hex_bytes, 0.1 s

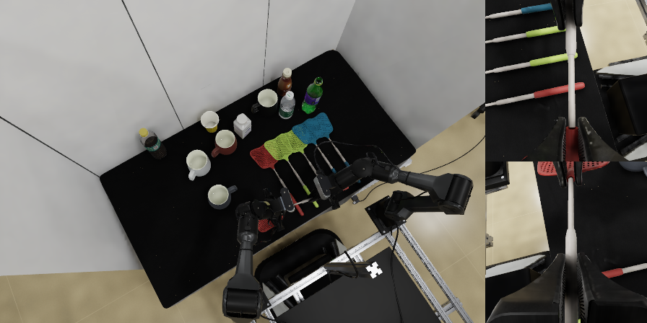R 224 1169 222, -65 69 -32, -30 16 94, 8. L 125 1177 188, 55 82 18, 31 0 -95, 9. Camera 1362, -1 96 29, 100 1 0

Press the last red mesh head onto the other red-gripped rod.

800800800800800800FFF80D7FC809801739805FFF
